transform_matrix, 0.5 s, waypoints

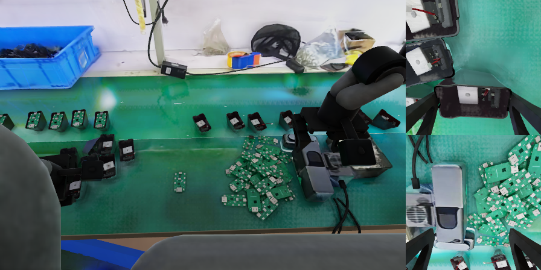R 356 -195 160, 0 -3 -100, 3 100 -3, 78. L 328 392 48, 31 5 -95, -94 -16 -31, 71. Base. Camera 65 58 505, 69 0 -72, 0 -100 -1
right matrix: -1.000 0.031 0.004 0.356 0.031 0.999 -0.033 -0.195 -0.005 -0.033 -0.999 0.160; gripper: 0.078
left matrix: 0.169 -0.937 0.305 0.328 -0.986 -0.163 0.047 0.392 0.006 -0.309 -0.951 0.048; gripper: 0.071
base: 0.000 0.000 0.000

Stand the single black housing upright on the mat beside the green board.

right matrix: -0.999 0.033 0.004 0.356 0.032 0.999 -0.034 -0.196 -0.005 -0.034 -0.999 0.160
left matrix: 0.183 -0.938 0.295 0.322 -0.983 -0.178 0.044 0.392 0.011 -0.299 -0.954 0.091; gripper: 0.055
base: 0.000 0.000 -0.001
